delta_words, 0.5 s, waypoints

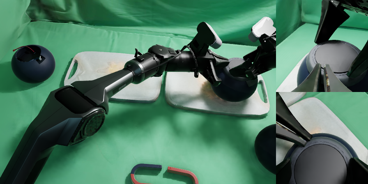R 298 478 461, -47 77 43, 70 3 71, 73. L 247 479 471, 93 28 24, 25 -1 -97, 3. Camera 615, 0 80 60, 100 0 0

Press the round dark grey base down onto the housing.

R left 2 down 6 near 1 tipaway 0 close 1 L right 1 down 13 near 2 ccw 1 tipleft 2 close 1
